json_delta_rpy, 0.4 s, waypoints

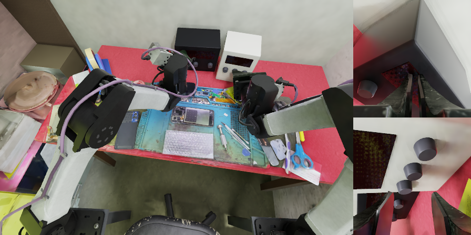R 494 -203 79, 96 -14 -23, -26 -26 -93, 39. L 587 5 106, 99 11 0, 6 -55 83, 6. Camera 56 -1 554, 48 3 -88, 4 -100 -1

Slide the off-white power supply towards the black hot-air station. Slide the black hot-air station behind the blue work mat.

{"right": {"rotation": {"roll": 0.0, "pitch": 0.1, "yaw": 0.1}, "grip": 0.44}, "left": {"position": {"x": 8.5, "y": 10.9, "z": -20.4}, "rotation": {"roll": 1.6, "pitch": 2.4, "yaw": 0.0}, "grip": 0.06}}
